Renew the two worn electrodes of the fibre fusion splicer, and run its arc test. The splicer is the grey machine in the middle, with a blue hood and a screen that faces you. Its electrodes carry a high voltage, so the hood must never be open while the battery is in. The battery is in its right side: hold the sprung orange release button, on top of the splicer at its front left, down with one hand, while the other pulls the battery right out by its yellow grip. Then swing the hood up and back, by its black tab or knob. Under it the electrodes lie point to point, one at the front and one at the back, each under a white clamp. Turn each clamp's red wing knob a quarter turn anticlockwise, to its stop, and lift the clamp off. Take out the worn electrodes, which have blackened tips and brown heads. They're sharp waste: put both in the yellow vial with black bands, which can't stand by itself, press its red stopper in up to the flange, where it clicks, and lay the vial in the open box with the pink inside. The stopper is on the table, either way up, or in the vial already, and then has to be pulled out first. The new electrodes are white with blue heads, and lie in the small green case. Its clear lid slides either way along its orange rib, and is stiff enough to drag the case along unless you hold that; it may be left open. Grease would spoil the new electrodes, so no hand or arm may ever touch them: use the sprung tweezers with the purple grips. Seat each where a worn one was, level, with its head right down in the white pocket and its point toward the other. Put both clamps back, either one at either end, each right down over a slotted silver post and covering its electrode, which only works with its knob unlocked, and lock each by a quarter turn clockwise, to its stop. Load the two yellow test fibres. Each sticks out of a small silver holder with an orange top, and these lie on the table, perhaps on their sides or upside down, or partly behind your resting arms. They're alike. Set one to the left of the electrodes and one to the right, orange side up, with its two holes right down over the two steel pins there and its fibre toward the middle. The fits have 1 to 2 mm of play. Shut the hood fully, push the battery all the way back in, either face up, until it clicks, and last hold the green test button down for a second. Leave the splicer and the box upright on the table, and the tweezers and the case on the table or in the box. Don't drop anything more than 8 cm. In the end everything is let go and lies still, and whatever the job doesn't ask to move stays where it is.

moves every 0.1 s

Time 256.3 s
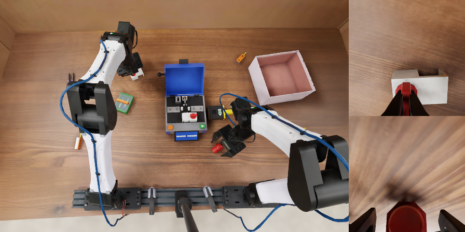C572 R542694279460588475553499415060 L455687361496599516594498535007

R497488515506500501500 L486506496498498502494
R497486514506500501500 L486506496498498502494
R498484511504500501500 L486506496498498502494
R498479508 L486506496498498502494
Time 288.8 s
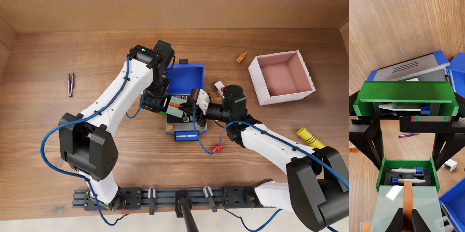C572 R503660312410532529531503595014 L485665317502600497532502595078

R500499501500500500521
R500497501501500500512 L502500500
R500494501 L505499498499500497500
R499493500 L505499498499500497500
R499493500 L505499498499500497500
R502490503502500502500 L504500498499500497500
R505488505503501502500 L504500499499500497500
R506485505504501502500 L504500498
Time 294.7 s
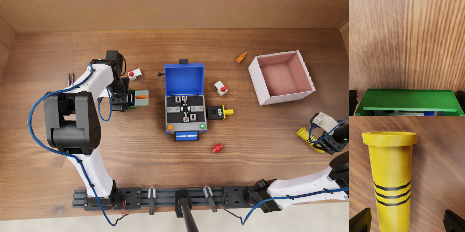C572 R640688286500600504574498568069 L448694331499600498497502600095

R488520494496501503500 L503477513507500498500
R489516494496501503500 L504473513507500498500
R489514493496501503500 L504469514507500498500
R489512493496500503500 L505460514508500497500
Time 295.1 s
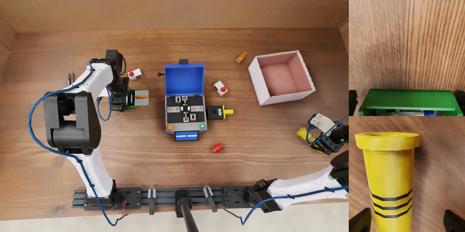C572 R640691286499600503574498567069 L447693331498600497497503600095

R489510494497500502500 L505453514508500497500
R489509494497500502500 L506437513509500497500
R489508494497500502500 L506424515511500497500
R489507494497500502500 L487426518512511504500
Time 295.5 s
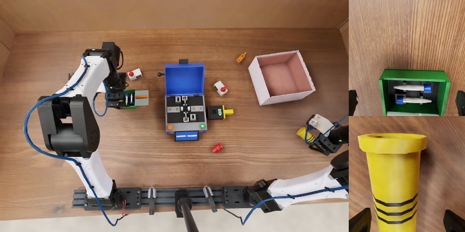C572 R639692285498600503574500567069 L446681331497600495498505600095

R492505496497500502500 L469434520512523511500
R496502498 L449460519512537521500
R498501499 L438479517512546528500
R499501499 L434490512513552532500
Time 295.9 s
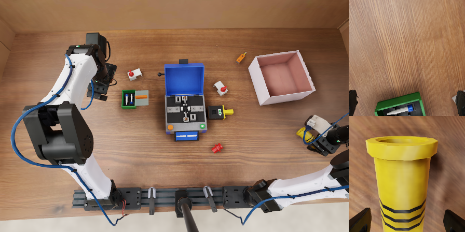C572 R638693285498600501574501567069 L430675338478597513528493596095

R499501499 L433495503512555535500
L434495501514556534460
L437495500514557534460
L442498501516558531474
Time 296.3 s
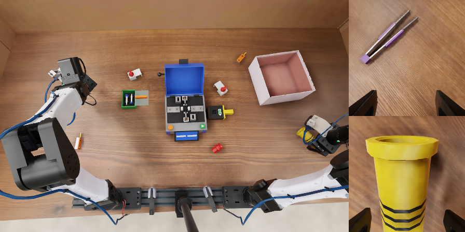C572 R638693284498600501574501567069 L403679340460577550570490571054

L451504504518561527493
L468510508518559521500
L484519513517557515500
L510521518510545508500
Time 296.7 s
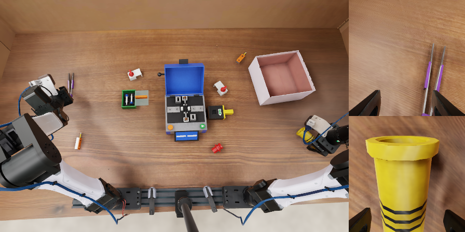C572 R638693284498600501574501567069 L380687339471558576593499536049

L523510524507532503500
L524488526508522503500
L519481523508516502500
L516480520507513502500
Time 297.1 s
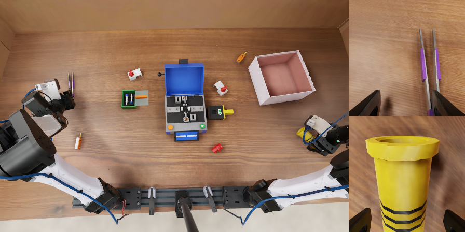C572 R638693284498600501574501567069 L382692340482557580597500522049

L514480519507511502500
L513480519507510502500
L513480518507510501500
L511483516506508501500
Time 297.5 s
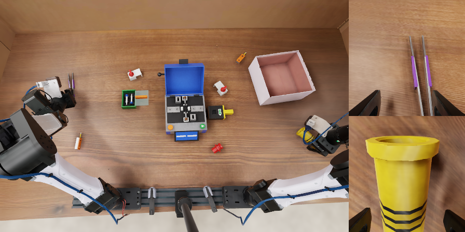C572 R638693284498600501574501567069 L384690343486555582599500517049

L507487510505505501500
L503491505503503500500
L501494502
L499496501
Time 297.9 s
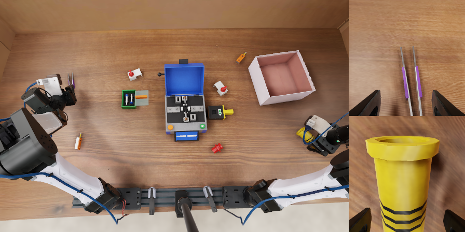C572 R638693284498600501574501567069 L386688345489552585599499513049

L499497500
L498498499
L498498499
L498498499
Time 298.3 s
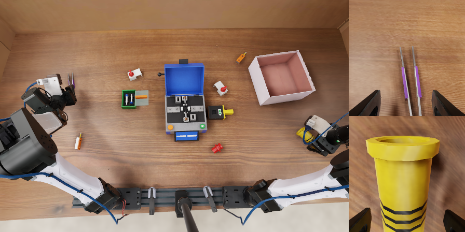C572 R638693284498600501574501567069 L386688345490552585599499513049

L498497499
L498497500
L498497500
L498497500
L498497500
L498497500
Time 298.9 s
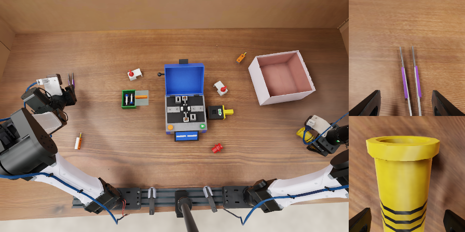C572 R638693284498600501574501567069 L386688345490552585599499513049

L499498500
hold
hold
hold
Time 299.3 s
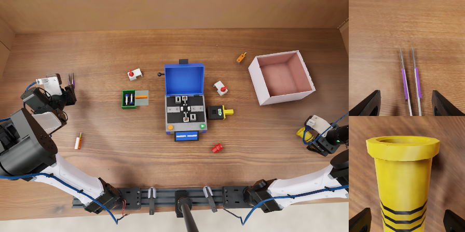C572 R638693284498600501574501567069 L386687345490552585599499513049

R500500500500500500460 L501506509500497500500
R500500500500500500460 L503512519500495500500
R503495502501500498474 L502518523500494499500
R507490505503500496488 L503530520497493497500
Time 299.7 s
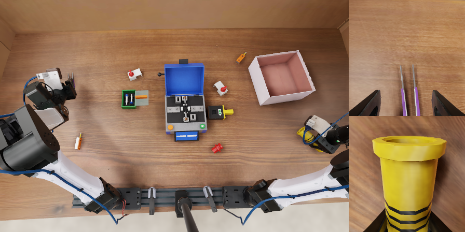C572 R638693284497600501574501567034 L386686351486548586599501515049

R509486506503500495488 L501534511496492496500
R510481508504500494488 L499529508496492496500
R510477508504500494490 L499523505497494497500
R510473507504500494490 L500521504497496497500
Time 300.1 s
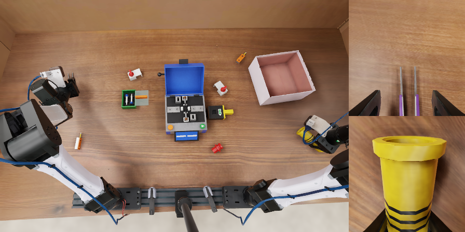C572 R637693284497600500574502567034 L385689354482550585598500521049

R511465507504500494490 L502521501497498498500
R512457508505500493490 L504521500497499498500
R493447514512494491490 L505520500497499498500
R473441520520488490490 L506520500497499498500
